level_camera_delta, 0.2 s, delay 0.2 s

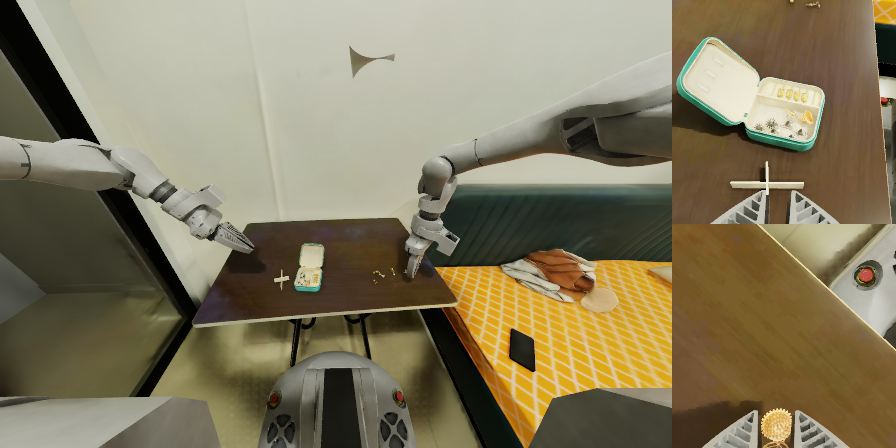R 287 513 496, 1 100 0, -69 0 -72, 17. L -279 388 478, 60 79 12, 19 0 -98, 10. Base. Camera 580, 1 52 85, 100 -1 0

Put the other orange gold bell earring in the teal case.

R482496501500504502496 L500500500500500500501 B500500500
